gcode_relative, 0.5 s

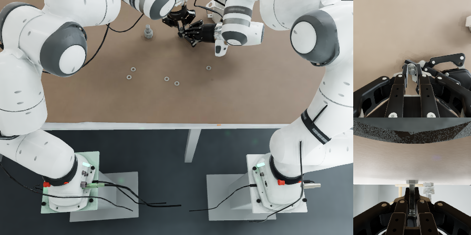R 558 -34 25, 33 85 -41, -93 36 -1, 10. L 559 -32 62, 14 -17 -98, 6 -98 18, 18. Camera -219 6 985, 37 -2 -93, 0 -100 2

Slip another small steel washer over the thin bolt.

T1 G91 G1 X0.3 Y-0.3 Z0.0 A0.0 B0.0 C0.0 S0.0
T2 G91 G1 X0.1 Y0.1 Z9.9 A-0.1 B0.0 C0.3 S41.6
